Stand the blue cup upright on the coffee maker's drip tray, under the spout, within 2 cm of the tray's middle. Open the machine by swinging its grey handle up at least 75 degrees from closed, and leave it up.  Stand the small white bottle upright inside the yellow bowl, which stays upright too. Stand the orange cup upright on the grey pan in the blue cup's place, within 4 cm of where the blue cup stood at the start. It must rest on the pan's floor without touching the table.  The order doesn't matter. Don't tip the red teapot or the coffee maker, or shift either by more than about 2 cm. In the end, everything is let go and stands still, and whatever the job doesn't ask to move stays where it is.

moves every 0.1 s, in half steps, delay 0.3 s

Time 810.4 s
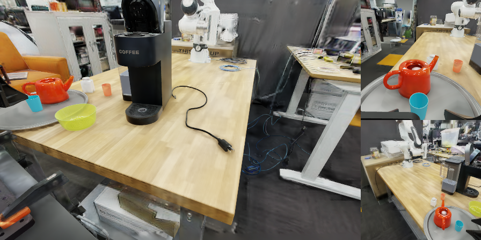C530 R364561389522511597597498478074

R499504502
hold
hold
hold
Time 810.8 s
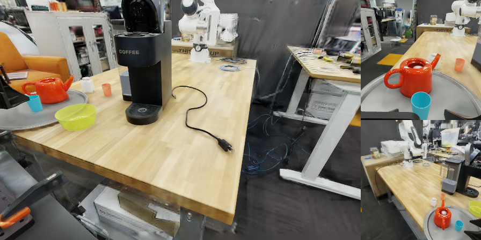C530 R363563390523511597597498478074

hold
hold
hold
R503512511
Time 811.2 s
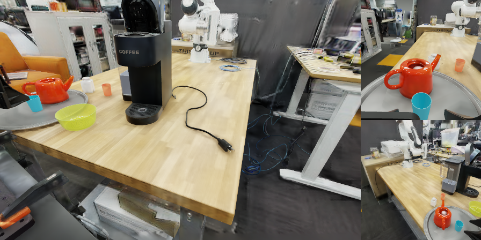C530 R363563390523510597597498478074

R505522526
R508528537
R512524542
R515520542
